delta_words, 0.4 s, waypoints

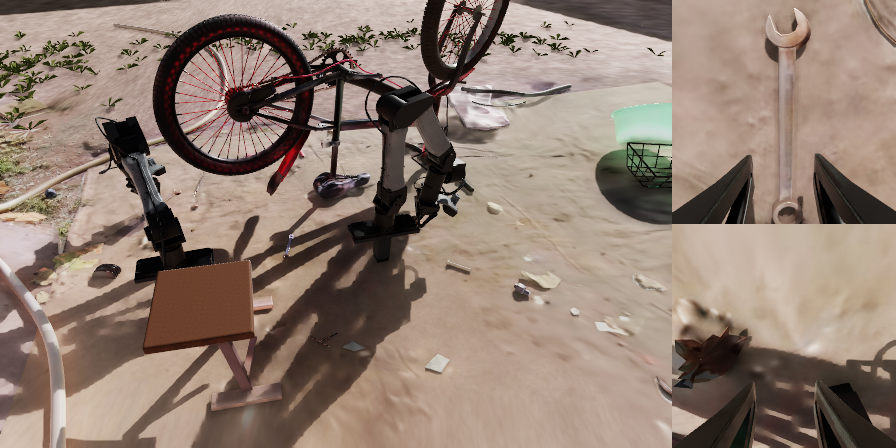R 278 860 1165, -16 99 0, -6 -1 -100, 43. L -688 906 1377, 16 94 31, 92 -2 -40, 45. Camera 951, 0 60 80, 100 0 0

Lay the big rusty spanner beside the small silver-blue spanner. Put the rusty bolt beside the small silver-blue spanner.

R right 76 down 30 near 102 tipnear 2 cw 22 tipright 7 close 1 L down 3 away 1 tipaway 0
